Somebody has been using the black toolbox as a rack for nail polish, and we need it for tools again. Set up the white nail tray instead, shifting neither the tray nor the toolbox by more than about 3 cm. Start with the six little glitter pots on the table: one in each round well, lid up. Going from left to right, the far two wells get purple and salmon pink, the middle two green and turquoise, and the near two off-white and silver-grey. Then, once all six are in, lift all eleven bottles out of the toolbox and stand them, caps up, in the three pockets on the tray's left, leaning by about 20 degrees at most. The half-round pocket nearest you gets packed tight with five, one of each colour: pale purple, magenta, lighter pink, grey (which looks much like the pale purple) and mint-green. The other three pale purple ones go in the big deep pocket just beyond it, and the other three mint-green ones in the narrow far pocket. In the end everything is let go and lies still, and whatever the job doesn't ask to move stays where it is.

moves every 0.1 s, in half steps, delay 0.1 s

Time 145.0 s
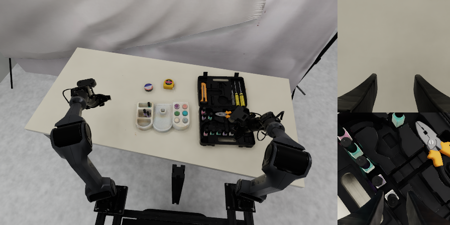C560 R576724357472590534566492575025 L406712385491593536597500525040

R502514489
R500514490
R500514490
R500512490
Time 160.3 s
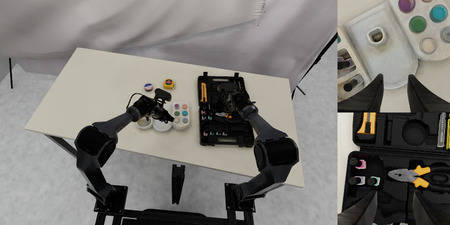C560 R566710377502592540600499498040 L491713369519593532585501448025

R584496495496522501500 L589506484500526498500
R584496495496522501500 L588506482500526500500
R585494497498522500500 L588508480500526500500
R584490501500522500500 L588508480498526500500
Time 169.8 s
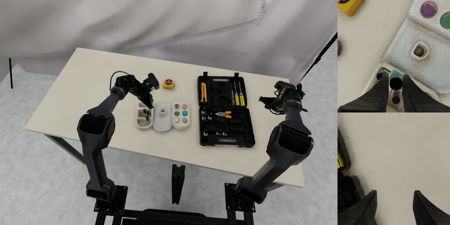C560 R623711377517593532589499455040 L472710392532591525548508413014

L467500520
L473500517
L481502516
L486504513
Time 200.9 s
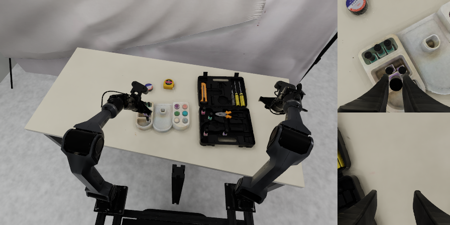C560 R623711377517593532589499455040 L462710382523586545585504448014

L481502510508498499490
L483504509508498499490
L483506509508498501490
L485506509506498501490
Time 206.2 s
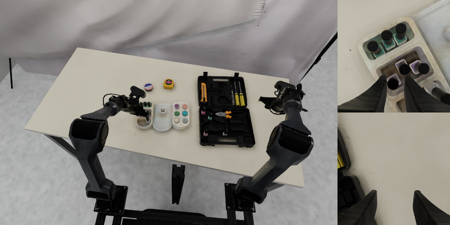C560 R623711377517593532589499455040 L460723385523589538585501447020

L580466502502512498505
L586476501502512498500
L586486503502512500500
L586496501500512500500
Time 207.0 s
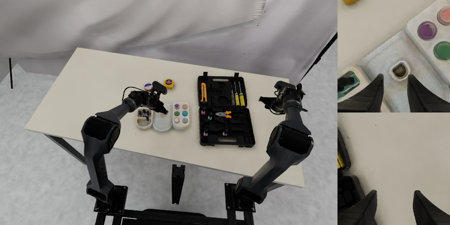C560 R623711377517593532589499455040 L488719387530588537576501435025

L586502503500516498500
L586502501500516498500
L586502501502516500500
L586502501502514500500
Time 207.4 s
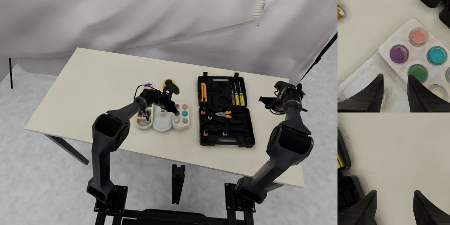C560 R623711377517593532589499455040 L503719388535587535569501428025

L586502503500514498500
L584500503500514498500
L584500503500514498500
L584500501500514498500
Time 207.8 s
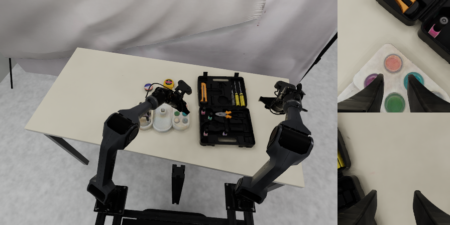C560 R623711377517593532589499455040 L517720390539586532563501422025

L584502501500512500500
L581504499500512500500
L555504498500508500500
L547506500498506500500
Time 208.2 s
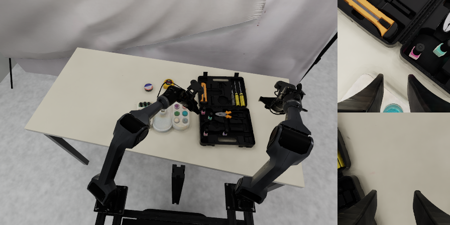C560 R623711377517593532589499455040 L531720390541586530557501418025

L543506502498506500500
L545506502
L534504498500504500500
L526508497
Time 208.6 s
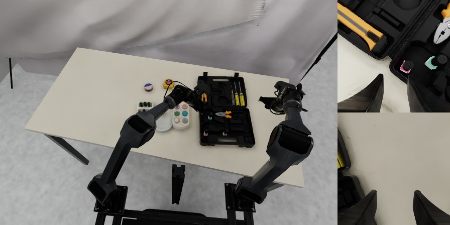C560 R623711377517593532589499455040 L538722391542586529555501416025

L518512499500502500500
L516512501
L514512499
L514510499500502500500
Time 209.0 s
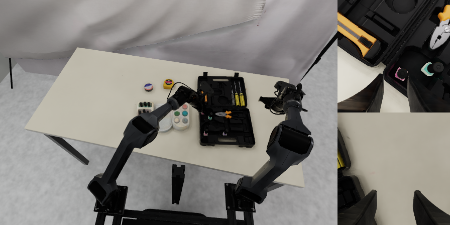C560 R623711377517593532589499455040 L541724391543586528554501416025

L514510499
L512510500
L508506501
L504502499
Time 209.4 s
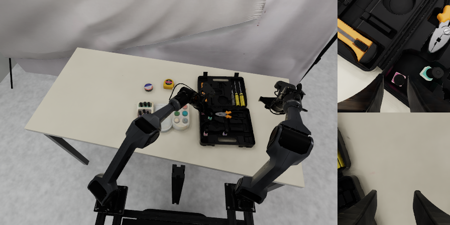C560 R623711377517593532589499455040 L543726391543586528553501415025

hold
L500496498
L502496498
L502496498
L500496500
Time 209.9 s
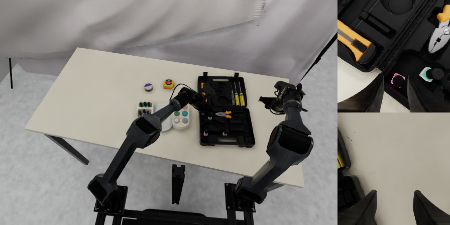C560 R623711377517593532589499455040 L543727391543586528553501415025

L500496500
L500496500
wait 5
L500504500500502500500
L502510500
L502516498498502500500
L500520500
L500526500496500501500
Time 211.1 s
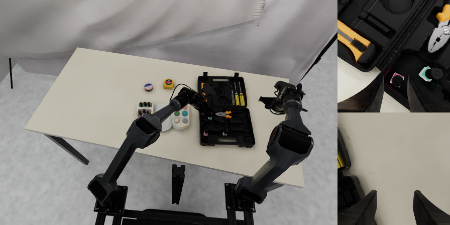C560 R623711377517593532589499455040 L543727391543586528553501415025

L500528500
L500524502
L500516502
L500510502
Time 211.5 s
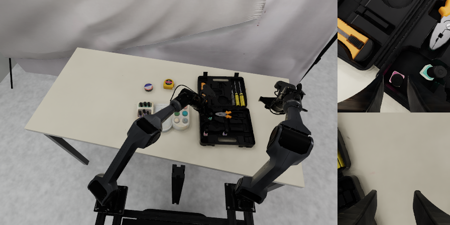C560 R623711377517593532589499455040 L543730390542587526553500415025

L501508504
L501508504
L501508504
L500506502500500500481
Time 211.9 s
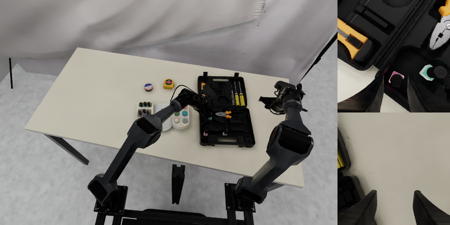C560 R623711377517593532589499455040 L543730390542587526553500415025

L500504502500500500481
L500500502500500500492
L500500502500500500493
L500500500500500500493
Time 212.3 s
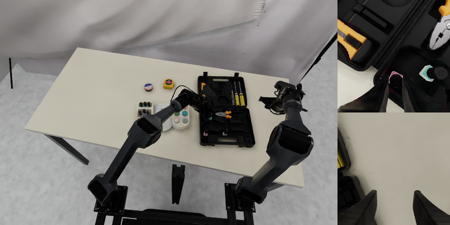C560 R623711377517593532589499455040 L543731390542587526553500415014

L500500500500500500493
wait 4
L500492498
L500482498502500500490
L498460498504500497490
L495438497505500495490
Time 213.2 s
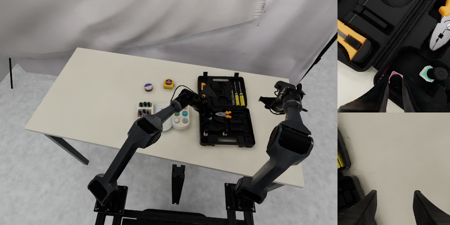C560 R623711377517593532589499455040 L543730390543587526553500415014

L493410497506502497490
L491396496
L476390492504504501490
L460386491
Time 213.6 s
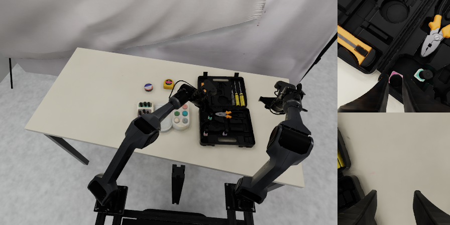C560 R623711377517593532589499455040 L543716389545585527552500414014

L444404492505502503490
L431428490505502505490
L422460486503504506490
L418478483503504506490
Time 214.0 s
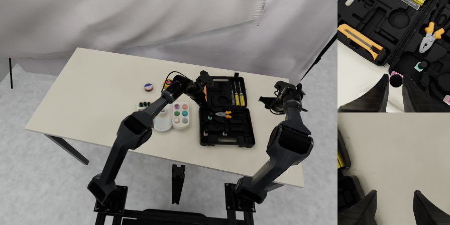C560 R623711377517593532589499455040 L534702388544585529550503414014

L418490483
L420494484504504501490
L420500484504504499490
L420504484506504499490
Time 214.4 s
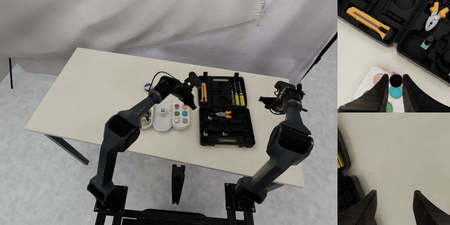C560 R623711377517593532589499455040 L520701385543585528548505413014

L419506482506504499490
L421506482506504501490
L421506482506504501490
L421506482504504501490
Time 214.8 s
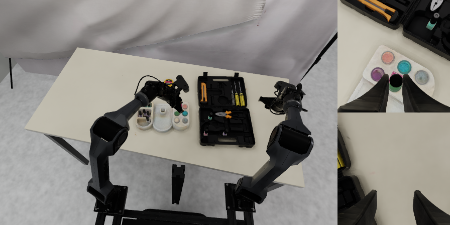C560 R623711377517593532589499455040 L507703382544585529546507412014

L419506482504504501490
L419508482
L419508482504502501490
L421508482504502501490
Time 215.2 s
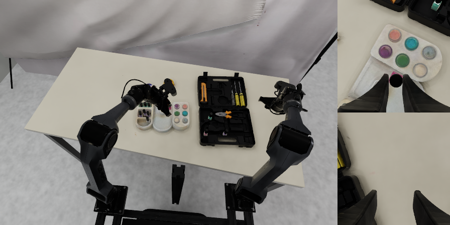C560 R623711377517593532589499455040 L493704380544585530545508411014

L421510480504504501490
L421510478504504499490
L421512478504504499490
L423512480
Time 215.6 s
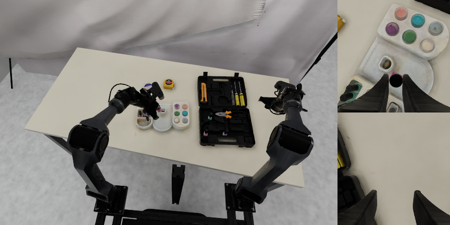C560 R623711377517593532589499455040 L480706377545584531543510410014

L448508485
L454508484502504500490
L458508481
L460510479
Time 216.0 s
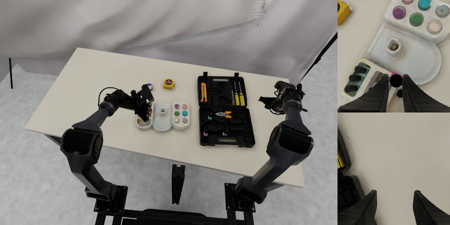C560 R622711377517593532589499455040 L471707376545583533543513410014

L470508481
L478510482
L482510481
L483512483498502500490
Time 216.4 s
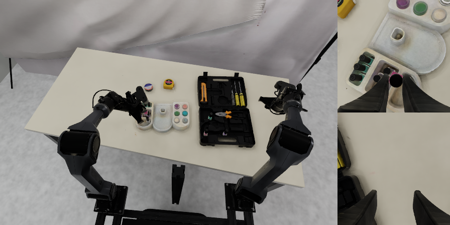C560 R622711377517593532589499455040 L466709375544583534543514411014

L485512482
L487510484
L487510486
L487510486
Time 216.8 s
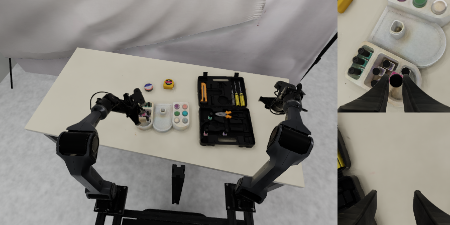C560 R622711377517593532589499455040 L463710374544583534542514410014

L492506487
L496504489
L500502490
L500502490
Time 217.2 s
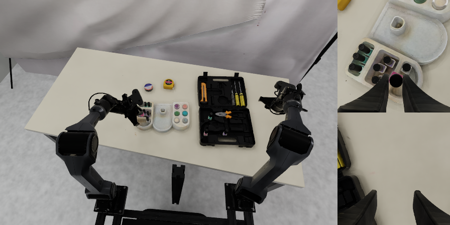C560 R622711377517593532589499455040 L462711374544583534541515410014

L500502490
L502502489
L501502492
L501500496
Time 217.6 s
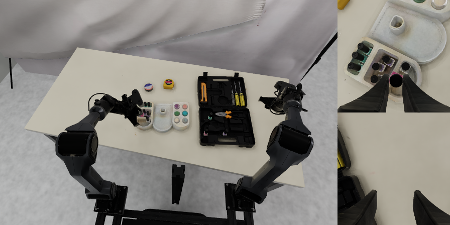C560 R622711377517593532589499455040 L462711373544583534542514410014

hold
hold
hold
hold
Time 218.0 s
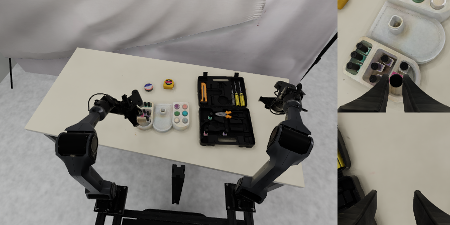C560 R622711377517593532589499455040 L462711373545583533542513410014

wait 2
L500506500498502500490
L498514498496500501490
L498528502492500499490
L499544504488500500490
L499554506486500501490
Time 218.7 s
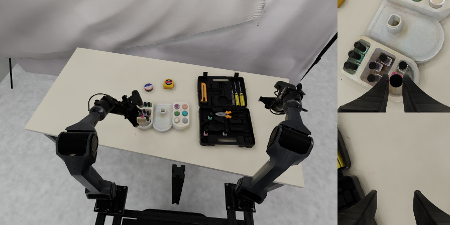C560 R622711377517593532589499455040 L462714372545584530542510410014

L502550510488500500490
L502534510492500499490
L504528511494502501490
L504526511494502501490
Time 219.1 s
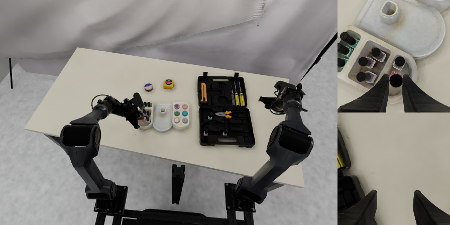C560 R622711377517593532589499455040 L462720373545586525542504409014

L506526509494502501490
L505522505
L503520506496502501490
L501520508
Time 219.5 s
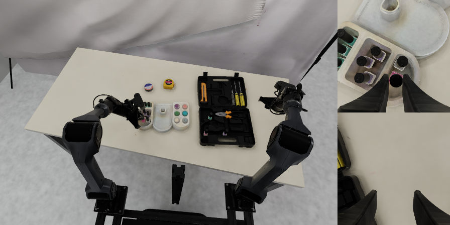C560 R622711377517593532589499455040 L462723373545586522542502409014

L502522510496500501490
L502520510
L502514510
L501510508
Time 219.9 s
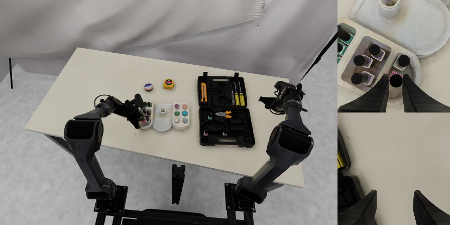C560 R622711377517593532589499455040 L462726374545587520541500409014

L501506508
L501506508
L499504508
L499506508
L501504506
